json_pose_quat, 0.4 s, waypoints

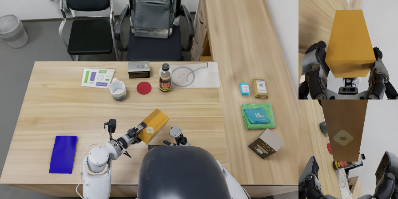R 410 -27 204, 65 76 6, 22 -26 94, 110. L 427 89 224, 65 -68 -34, 21 -27 94, 73. Camera 67 32 1214, 46 2 -89, 1 -100 -2
{"right": {"position": [0.410, -0.027, 0.204], "rotation": [0.132, 0.343, 0.595, 0.715], "gripper": 0.110}, "left": {"position": [0.427, 0.089, 0.224], "rotation": [0.530, 0.764, 0.293, 0.224], "gripper": 0.073}}

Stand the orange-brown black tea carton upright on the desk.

{"right": {"position": [0.412, -0.024, 0.204], "rotation": [0.132, 0.341, 0.596, 0.715]}, "left": {"position": [0.430, 0.086, 0.229], "rotation": [0.536, 0.761, 0.296, 0.216], "gripper": 0.032}}
